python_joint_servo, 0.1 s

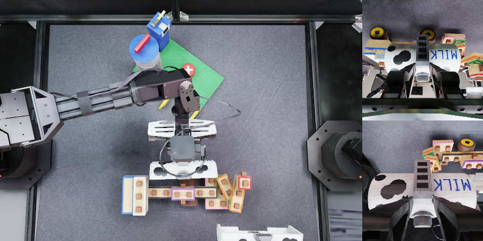R joints 50 17 -20 -28 118 -46, -204 -175 250, 58 0 -82, 1 100 1, 26. L joints 16 33 -22 -43 94 107, -12 -14 148, -72 0 -70, 3 -100 -3, 26. Camera 2 -9 844, 12 0 -99, 0 -100 0
right.servo_j([0.880, 0.293, -0.345, -0.485, 2.053, -0.799])
right.gripper.move(0.026)
left.servo_j([0.277, 0.580, -0.386, -0.754, 1.633, 1.876])
left.gripper.move(0.026)

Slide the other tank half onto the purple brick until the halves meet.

right.gripper.move(0.000)
left.servo_j([0.258, 0.563, -0.367, -0.776, 1.620, 1.894])
left.gripper.move(0.000)
